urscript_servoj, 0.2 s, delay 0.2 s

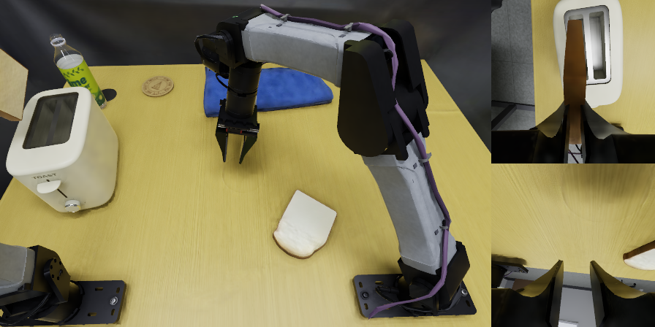R joints 41 133 119 -79 -14 45, 271 12 94, -20 15 -97, -9 -99 -14, 30. L joints 14 85 111 -85 0 11, 278 386 328, 49 12 -86, 7 -99 -9, 10. Camera -81 -9 557, 58 -1 -82, -2 -100 0
servoj([0.7102, 2.3227, 2.0802, -1.3796, -0.2474, 0.7827]) # right
rq_move(168) # right
servoj([0.2375, 1.4915, 1.9390, -1.4843, -0.0007, 0.1894]) # left
rq_move(226) # left

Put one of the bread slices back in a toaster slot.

servoj([0.7102, 2.3227, 2.0771, -1.3795, -0.2474, 0.7826]) # right
rq_move(167) # right
servoj([0.2913, 1.5837, 1.9884, -1.5238, 0.0600, 0.0788]) # left
rq_move(237) # left
